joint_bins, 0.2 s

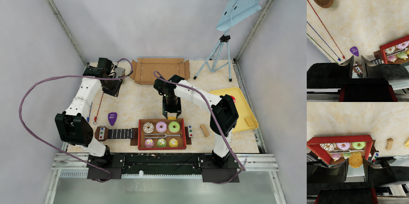R joints 46 107 94 -79 4 47, 219 -62 134, 1 -6 -100, -2 -100 6, 47. L joints -8 90 86 -65 6 15, 330 255 189, 34 -15 -93, -42 -91 0, 24. Camera -162 0 960, 50 4 -87, 1 -100 -4

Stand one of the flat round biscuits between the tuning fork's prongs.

134 147 152 117 119 132 103 128 128 128 128 128 128 68
